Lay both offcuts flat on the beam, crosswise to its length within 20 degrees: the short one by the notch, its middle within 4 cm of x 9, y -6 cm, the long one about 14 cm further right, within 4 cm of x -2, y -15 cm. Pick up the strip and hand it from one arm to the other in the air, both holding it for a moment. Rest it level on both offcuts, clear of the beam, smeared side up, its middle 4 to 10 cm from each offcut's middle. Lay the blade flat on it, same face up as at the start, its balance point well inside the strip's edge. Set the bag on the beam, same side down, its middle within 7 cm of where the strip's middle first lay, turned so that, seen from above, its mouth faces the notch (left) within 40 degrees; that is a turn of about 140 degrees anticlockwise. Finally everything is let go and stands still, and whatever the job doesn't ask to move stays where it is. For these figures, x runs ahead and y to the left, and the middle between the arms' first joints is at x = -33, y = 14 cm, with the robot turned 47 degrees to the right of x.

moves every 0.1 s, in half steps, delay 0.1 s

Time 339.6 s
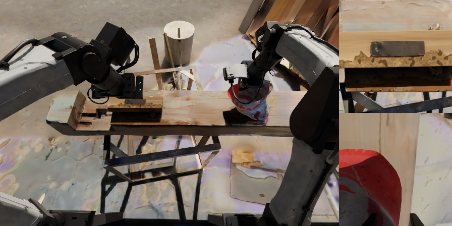C560 R571625353490598516497483599031 L463603330500591541600501498097

R504498498498500498534
R504498500500500498505
R504498502
R502498502
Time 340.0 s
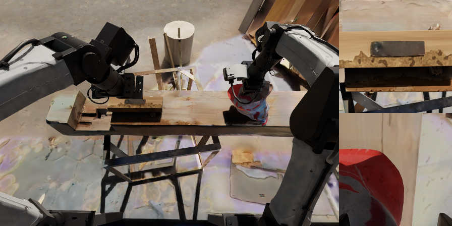C560 R571625353491598516497484599065 L463603330500591541600501498097

hold
hold
R502470498
R505440492
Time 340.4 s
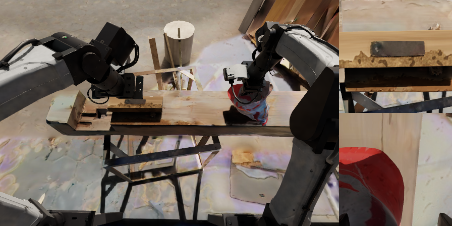C560 R571625353491598516497484599065 L463603330500591541600501498097

R507406484
R508388473
R507394460
R504410448494498502500
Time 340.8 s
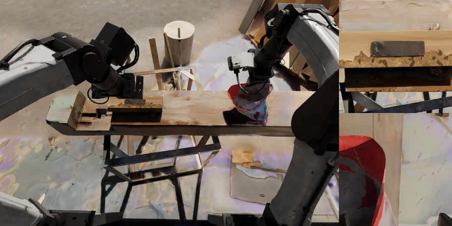C560 R572607354492597521498478598065 L463603330500591541600501498097

R500442448492498501500
R497464454492498501500
R498474468494498502500
R500478478
